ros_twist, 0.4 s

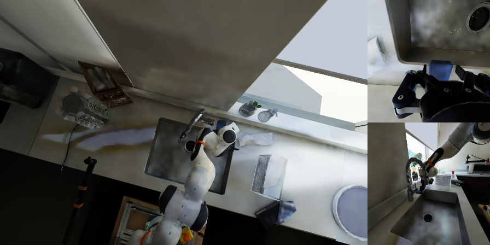R 702 -220 19, 21 2 -98, -9 100 0, 79. Camera 449 -28 1356, 19 5 -98, 27 -96 0

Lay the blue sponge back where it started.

twist: {linear: {x: 0.000, y: 0.000, z: 0.001}, angular: {x: 0.00, y: -0.01, z: -0.01}}
gripper: {position: 0.038}
